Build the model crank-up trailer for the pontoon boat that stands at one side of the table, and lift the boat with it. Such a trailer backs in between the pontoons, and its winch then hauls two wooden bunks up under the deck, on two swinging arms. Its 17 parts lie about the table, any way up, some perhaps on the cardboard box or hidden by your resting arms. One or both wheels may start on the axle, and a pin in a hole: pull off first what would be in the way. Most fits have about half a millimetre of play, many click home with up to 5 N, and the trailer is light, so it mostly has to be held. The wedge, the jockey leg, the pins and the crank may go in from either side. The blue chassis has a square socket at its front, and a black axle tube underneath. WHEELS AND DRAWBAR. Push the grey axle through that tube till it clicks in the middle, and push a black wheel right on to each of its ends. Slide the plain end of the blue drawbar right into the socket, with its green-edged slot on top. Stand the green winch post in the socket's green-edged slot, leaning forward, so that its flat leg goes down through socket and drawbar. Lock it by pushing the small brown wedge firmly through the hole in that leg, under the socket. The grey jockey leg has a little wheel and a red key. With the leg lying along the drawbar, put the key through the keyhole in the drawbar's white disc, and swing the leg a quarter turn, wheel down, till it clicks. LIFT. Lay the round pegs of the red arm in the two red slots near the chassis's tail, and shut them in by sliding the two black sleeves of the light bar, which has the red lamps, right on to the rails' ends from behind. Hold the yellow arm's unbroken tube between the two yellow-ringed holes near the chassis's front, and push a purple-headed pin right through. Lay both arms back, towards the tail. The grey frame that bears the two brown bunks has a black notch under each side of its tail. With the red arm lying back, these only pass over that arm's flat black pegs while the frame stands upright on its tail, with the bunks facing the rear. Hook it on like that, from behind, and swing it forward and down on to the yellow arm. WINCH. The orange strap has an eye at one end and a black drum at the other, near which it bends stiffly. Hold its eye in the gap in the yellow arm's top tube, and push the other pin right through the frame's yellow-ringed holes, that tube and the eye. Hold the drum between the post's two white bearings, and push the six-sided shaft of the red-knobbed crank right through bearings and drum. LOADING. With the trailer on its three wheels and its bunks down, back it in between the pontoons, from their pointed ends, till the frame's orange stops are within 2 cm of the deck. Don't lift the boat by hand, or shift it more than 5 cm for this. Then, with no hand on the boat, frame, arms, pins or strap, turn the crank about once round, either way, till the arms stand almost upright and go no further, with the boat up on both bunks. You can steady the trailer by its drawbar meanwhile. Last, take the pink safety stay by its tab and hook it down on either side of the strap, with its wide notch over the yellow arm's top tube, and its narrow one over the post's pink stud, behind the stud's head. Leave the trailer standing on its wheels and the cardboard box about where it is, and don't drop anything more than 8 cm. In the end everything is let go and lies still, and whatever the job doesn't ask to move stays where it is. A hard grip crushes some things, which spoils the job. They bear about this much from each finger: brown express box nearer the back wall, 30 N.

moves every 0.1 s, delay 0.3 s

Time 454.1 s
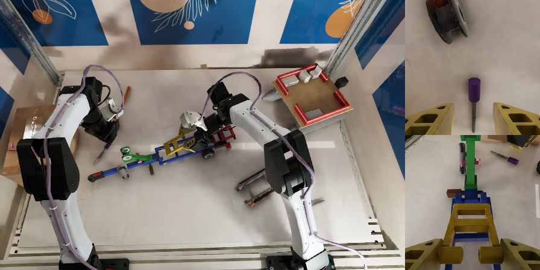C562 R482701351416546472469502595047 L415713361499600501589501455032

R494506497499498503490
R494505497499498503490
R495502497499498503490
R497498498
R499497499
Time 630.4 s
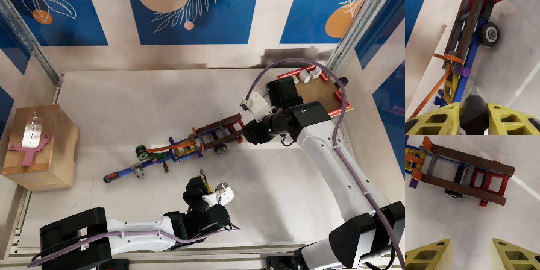C562 R533676349466587536574501567031 L499702320511539591550577461020

R461503500499478507500 L466493493508498523490
R459503499499476508500 L464493493508498525490
R465500500499480507500 L469494493507498521490
R462503498498478508500 L468492493508498522490
R459505495498476509500 L465491493509497524490
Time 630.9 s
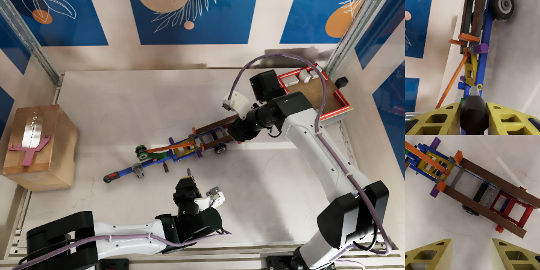C562 R521677351456586526557504582031 L490700319502535594530589466020

R465503495498480508500 L469494493508497521490
R461506493498478509500 L468491494509497521490
R459506492498476510500 L466489495509497523490
R465504493498480509500 L470490495508498518490
R463507490498478510500 L471487496509497518490
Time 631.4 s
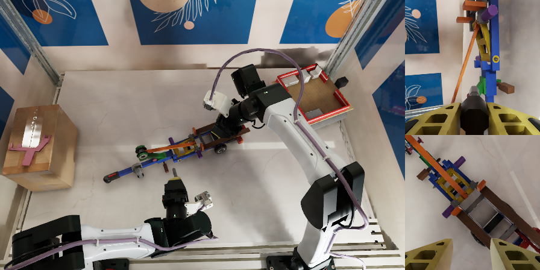C562 R508680353447583516536505593031 L480698318494529596508596472020

R460509487498477510500 L470486496510497520490
R466505490498480510500 L473489496509497517490
R463508487497479510500 L473488497509497516490
R461510485497477511500 L474487498509497515490
R467507486497480511500 L477488499508496511490
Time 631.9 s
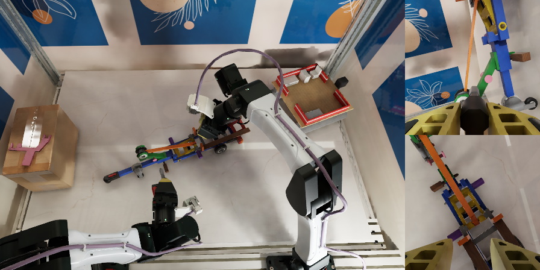C562 R495683354440580504514505599031 L470696316490521597483596478020

R465511482496479511500 L481489507507496507490
R466511481496479512500 L485489514505496502490
R469508484497481512500 L486493514504497500490
R472509482496482511500 L493498508
R476507482496484510500 L499502502
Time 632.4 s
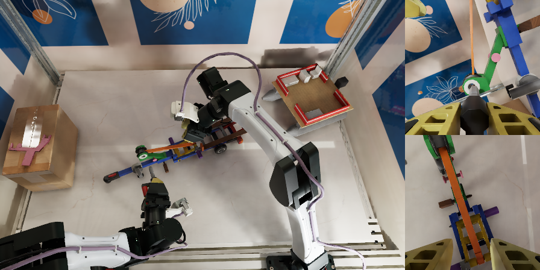C562 R483687352434575492492504600031 L463694317487512598467593484020

R478505484496486510500 L500504499
R481505483495487509500 L498506498
R485504485495489508500 L498507498
R488504486494491507500 L497507498
R490503486494492507500 L498506498
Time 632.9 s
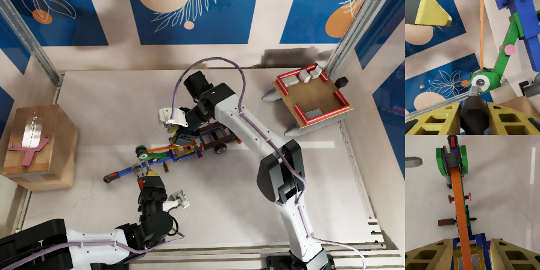C562 R473691349431570482475500597031 L461691321485509598468594486020

R490504487494492506500 L499503499
R489504487494492506500
R488505487494492506500
R492505486493493506500
R494503488493494505500
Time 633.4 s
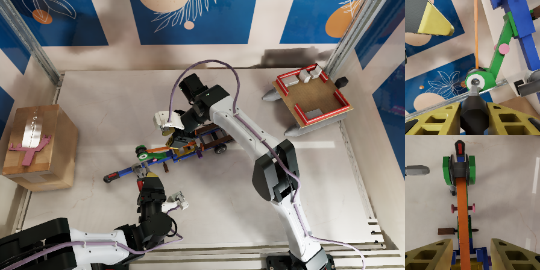C562 R469692348430567478468498595031 L460693320485509598467593486020

R496501489493495504500
R497502490493496504500
R498502490493496504500
R498503489493496504500
R499503490493497503500
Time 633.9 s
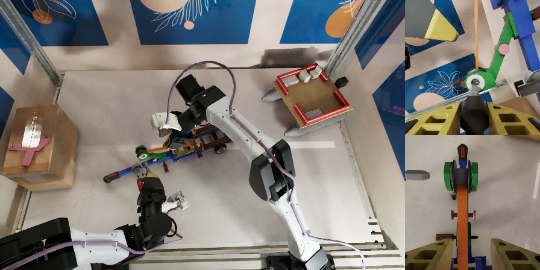C562 R467693347429566476465497593031 L460693320485509598467593486020

R499503493495498502500
R500502495496499501500
R500502497
R501502499
R501503500
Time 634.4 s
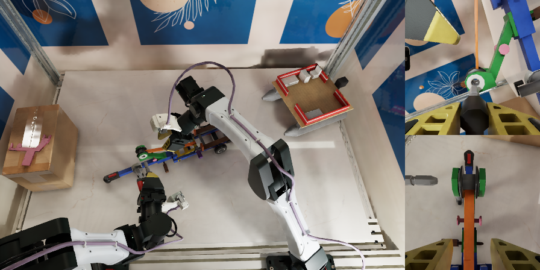C562 R467693345428563470462500592031 L460693320485509598467593486020

R501503500
R501503500
R501502500
hold
hold
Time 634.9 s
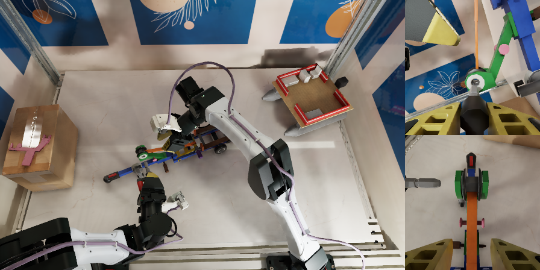C562 R467693344428562469461501592031 L460693320485509598467593486020

hold
R495505499502500499500
R490509497
R490508498
R487508499504501500500
R486508502504502500500
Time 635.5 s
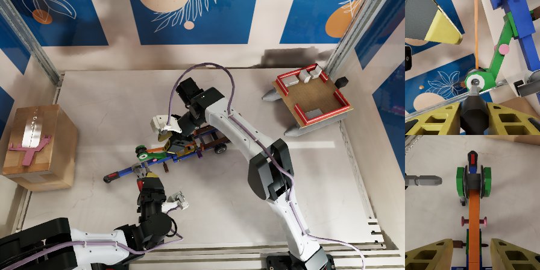C562 R467694343428562468461503592031 L460693320485509598467593486020

R487509503504503499500
R488505505505503500500
R491505506504503499500
R492504506504503499500
R491503507504502500500
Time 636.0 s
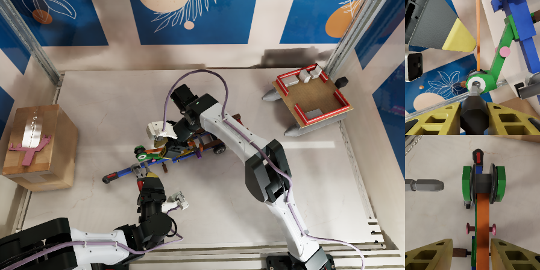C562 R463698340429562466460504591031 L460693320485509598467593486020

R489505505504502500500
R489506505504502500500
R491505505504502500500
R494504506504502499500
R496504507504503499500
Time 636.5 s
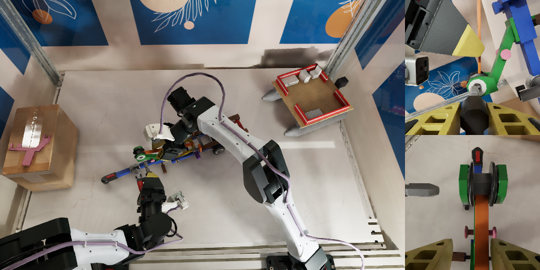C562 R461700339429562467460503592031 L460693320485509598467593486020

R496503508504503499500
R496503507503502499500
R496500507504502499500
R496499506503502500500
R496497506503501501500
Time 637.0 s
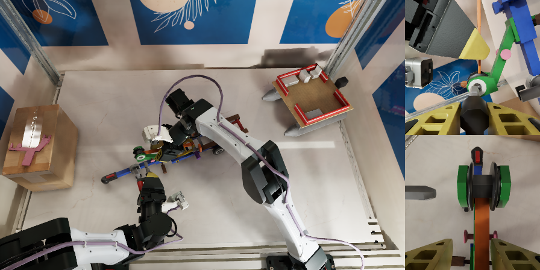C562 R460701339429562467460503592031 L460693320485509598467593486020

R497496504
R498496503
R499497502
R499497502
hold
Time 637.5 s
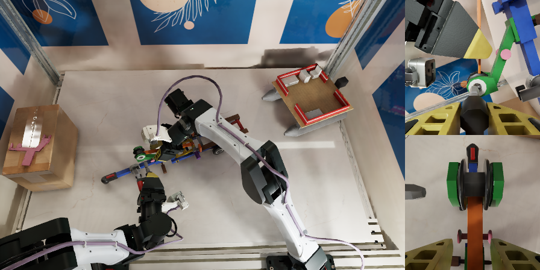C562 R459702340429564470462501592031 L460693320485509598467593486020

hold
hold
hold
hold
hold
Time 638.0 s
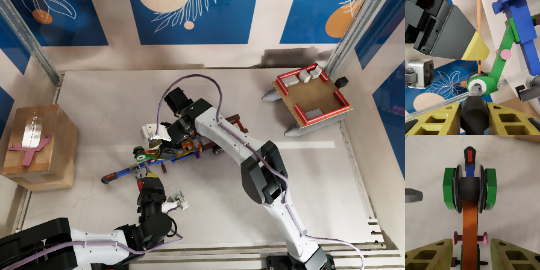C562 R459701341429563470462500592031 L460693320485509598467593486020

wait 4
R501500498
R501500498
R501500498
R501500498
R501500498
R501500498
R501500498500500500469
R501500498500500500469
R501500498500500500490
R501499499500500499491
R501499499501500499491
R502497499
R501495499
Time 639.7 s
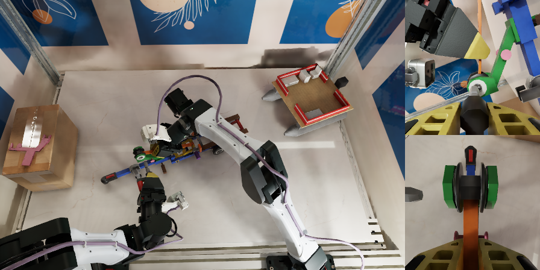C562 R459701341428563470461500592010 L460693320485509598467593486020

R502496499
R501496500
R501496500
R501495500
R501495500
R501495500
R501496500
R501496500
R501496500
R501496500
R501496500
R500496500
R500496500
R500497500
R500497500
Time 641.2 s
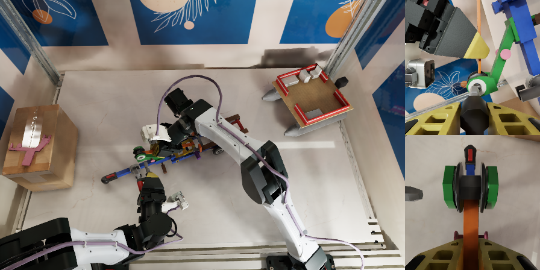C562 R459701341429564471462500592010 L460693320485509598467593486020

R499497500
R499497500
R499497500
R499497500
R499497500
R499496501 L497501501500500501490
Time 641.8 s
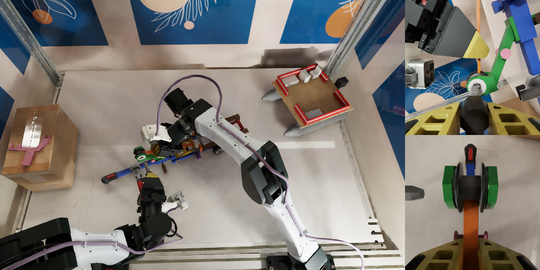C562 R459701341429564471462500592010 L460693320485509598467593486020

R500495501 L495501502500500502490
R500494501 L494502503501501503490
R500496501 L494499507
R500497501 L496496509
R500498501 L500491508502501497490
R500498501 L503490505503501497490
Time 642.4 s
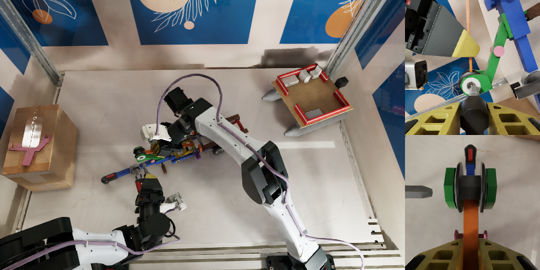C562 R459700341429565471462500592010 L458695320484510598463592485020

R500498501 L503491503502501497490
R500498501 L503491503503501497490
L502492503502501497490
L502492503502501497490
L501494502502500498490
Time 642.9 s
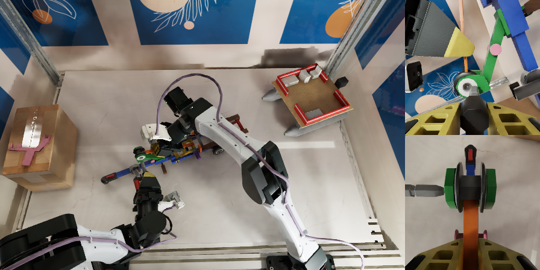C562 R459700341429565471462500592010 L457695321484510598462591485020

L501494502502500498490
L501495501
L501498501
hold
hold
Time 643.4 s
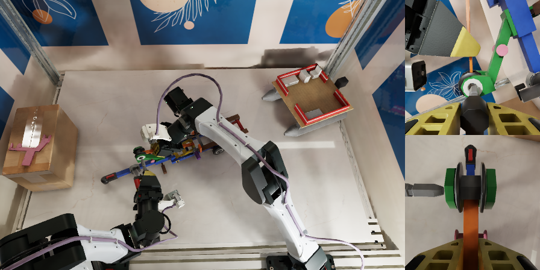C562 R459700341429565471462500592010 L458694322485509599463592486020

hold
hold
hold
hold
hold
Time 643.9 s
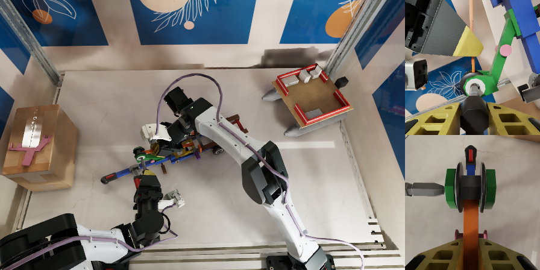C562 R459700341429564470461500592010 L458693322485508599464592487020

hold
hold
hold
R499502500 L499499501
R498503500 L497499502
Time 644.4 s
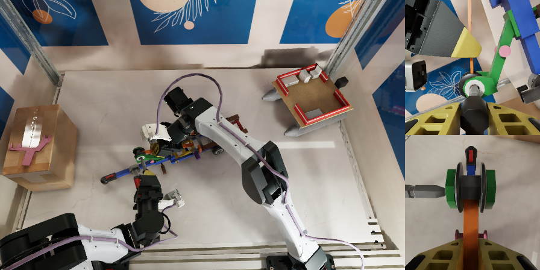C562 R459700340429564470461500592010 L458693322485508599463592487020

R498504499 L496499503
R498505499 L496499504
R499505500 L497499504
R499505500 L498499504
R499505500 L499500503
R499505500
R499505500
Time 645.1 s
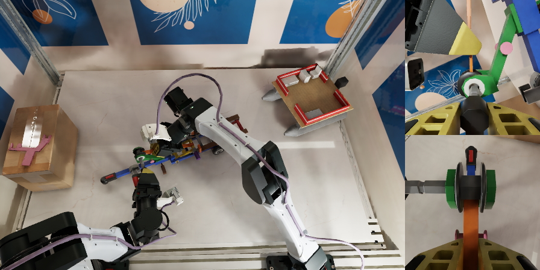C562 R459700340429564470461500592010 L456693324484508598464592486020

R499505500
R499505500
R499505499
R500505499
R500504499
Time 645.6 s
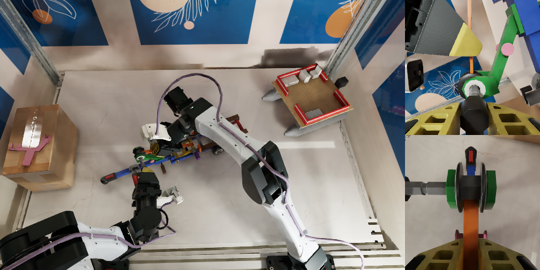C562 R459699341429564470461500592010 L456693324484508598464592486020

R500503499
R500502499
R500502499
R500502499
R500502499
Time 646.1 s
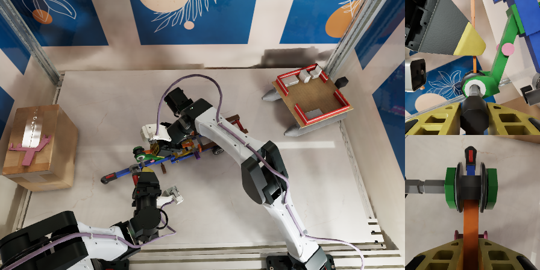C562 R459700341429564471461499592010 L456693324485508598464592487020

R500502499
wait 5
L499500502
L498500504
L498500506
L499500506
L499499507
L500499507
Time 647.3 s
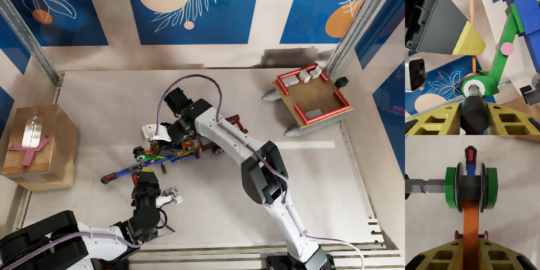C562 R459700341429564470462500592010 L456693325485509598464592486020

L499500507
L499500507
L500500506
L501499504
L501500503
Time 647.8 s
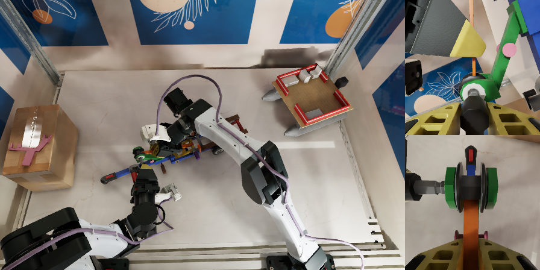C562 R459700340429564470461500592010 L455693327485508599464592487020

L500499502
L500500502
L500500502
L500499502
L501499502
L501499502
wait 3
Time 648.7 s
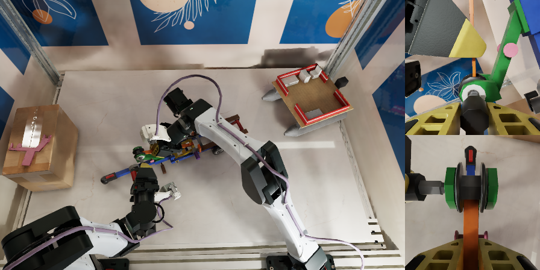C562 R459700341429564471462500592010 L455693328485508599464592487020

hold
hold
hold
hold
hold
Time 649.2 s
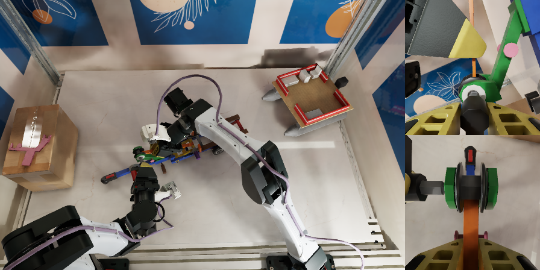C562 R459700341429564471462500592010 L455693328485509598464592486020

hold
L500500503500500499490
L498499505
L497499508
L496499509
L497499508
L497499508
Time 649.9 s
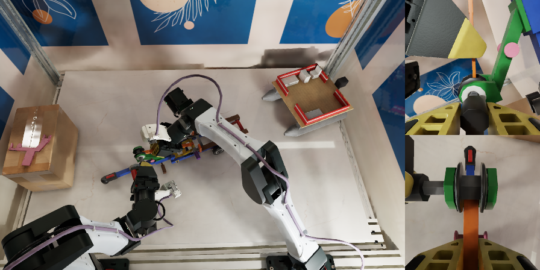C562 R459700341429564471462500592010 L454693329484509598463592486020

L497499508
L496499508
L497499505
L499499502
L499499502
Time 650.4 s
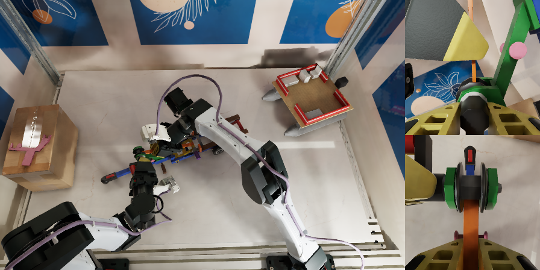C562 R459700341429564471462499592010 L453693333484510598464592485020

R500500498 L499499501
R500500498 L498499501
R500500498 L499499501
R500500498 L498499501
R500500497 L498499500
R499500497
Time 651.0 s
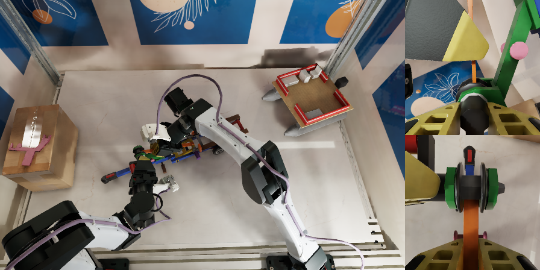C562 R459700341429564472462499593010 L453693334484510598464592485020

R499500497 L498499499
R499500497 L498499499
R499500497 L498499499
R499500497 L498499499
R499500497
R499500497
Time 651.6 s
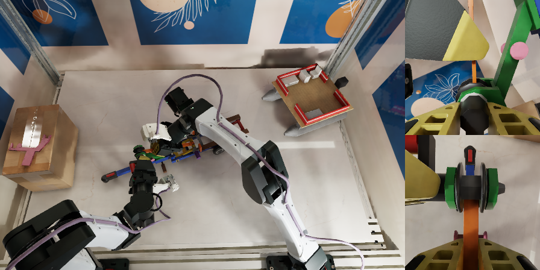C562 R459700342428564472463499593010 L453693334485509598464592486020

R500500497
R500500497
R500500498
R500500498
R500500499 L499500500500499499514
R500500501501500500491 L499500500500499499512
L502499491500500499510
R500500502 L505499481
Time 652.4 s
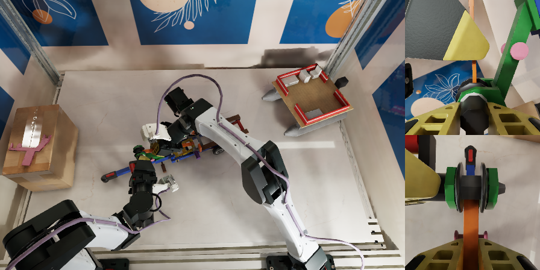C562 R459700342428564472462499593010 L453693334486509599464592486020

R500500502 L505499474
R501500505 L505500471
R503501510 L503502479
R504501512501503500491 L502503487
R504501512502503500491 L501503493
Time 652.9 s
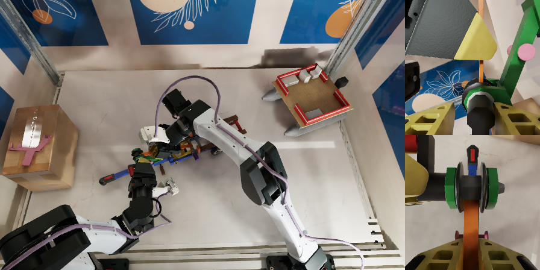C562 R458700339429564469459499591010 L453692330485508599466593487031

R503501511502503500491 L502504495
R502501509501503500491 L503504495
R502501508 L503504495498502501500
R501501507501502499514 L502504496498501502500
R500501505501501500512 L501504497498501502500
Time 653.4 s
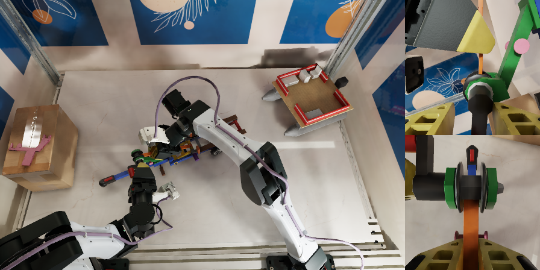C562 R458700339429563469459500591010 L453691327484508598466593487031

R499501503501501500509 L500505498498501502500
R499501503 L500503499
R499500502
R499500502
R499500502
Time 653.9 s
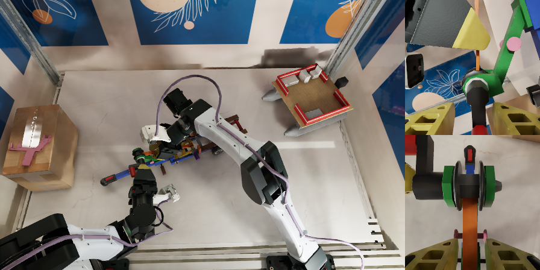C562 R459701340429564470461501592022 L454692325485509598465593486031

hold
R504496503
R509493505
R512490506
R511489504
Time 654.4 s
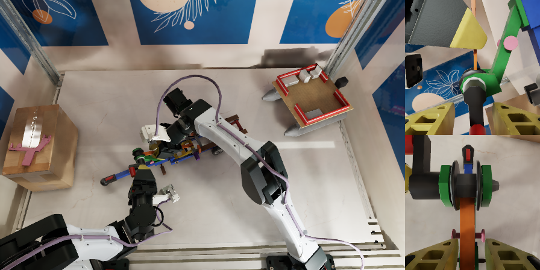C562 R459701340429564471462500592022 L453692325485509598465593486031

R510487501
R508487499
R508486499
R509484499
R509482500
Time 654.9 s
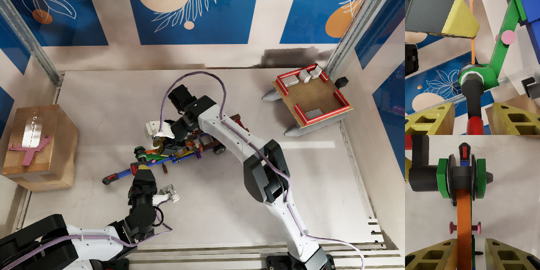C562 R462700343429564472463500593022 L453692325485509598465593486031

R508484499
R505484498501498502500
R503486496501498502500
R502486496501498502500
R502486496501498502500
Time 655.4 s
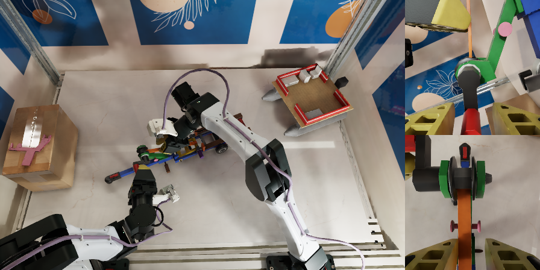C562 R464699344429565472463500593022 L453692325485509598465593486031

R502486495501498502500
R502486496501498502500
R501486497501498502500
R501487497
R500490497
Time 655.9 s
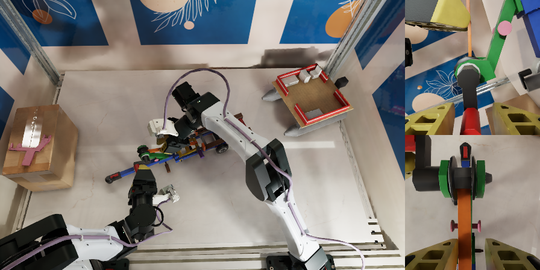C562 R465699344430565472463500593022 L454692325485509598465593486031

R500495497
R499499498
R499502498
R499503499
R499503500
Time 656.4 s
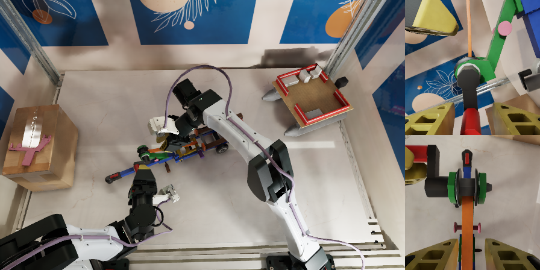C562 R465695344429564472462498592022 L454692325485509598465593486031

R499503500
R499503500
R499503500
R499503500
R499503500
R499503501
R507498504 L501498493
R514492506501501500500 L502498486
R523494504501507501500 L503499479
R530497501501512501500 L498504476498497502500
R535495497503518503513 L491506479495494503500
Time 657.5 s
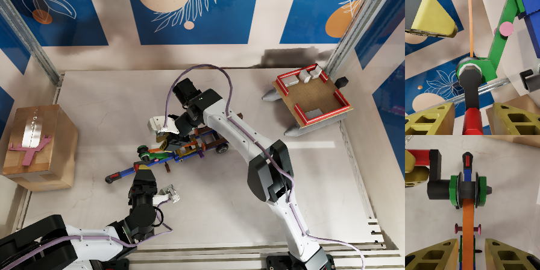C562 R465693344428564472461498592022 L455691325486509599466593487031

R531488503507523506513 L485506483493493502500
R530489507509526506507 L482504491492493501500
R531492512510529506500 L483503495491493501500
R532496515510530505500 L483505496490494502500
R534497515509531504500 L484505497489496502500
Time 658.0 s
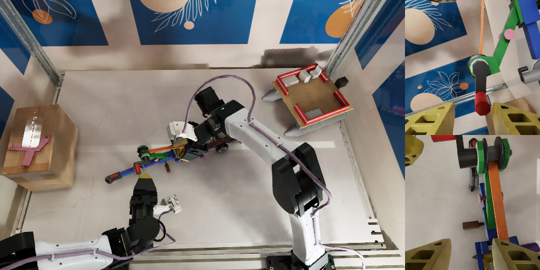C562 R480694338425563480476503597034 L456689317490511599473595487031

R534496516509531504500 L484505497489497501500
R536495515509532505500 L484505497488497500500
R538495514509532505500 L485504497487498498500
R539494514509533505500 L484502497486498497500
R540493514509533504500 L482502497485498496500
